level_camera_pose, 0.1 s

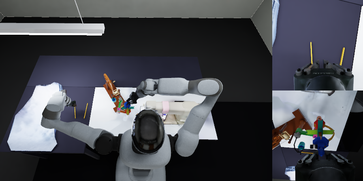R -72 1077 507, -53 85 0, 6 4 -100, 19. L -594 1355 606, 4 98 19, 98 -8 18, 12. Camera 1427, 0 87 50, 100 0 0
R482769377447585500506504400019 L352839402504598519598492518012

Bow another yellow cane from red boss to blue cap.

R482769377448585500506504400000 L345841404497598518597499523013
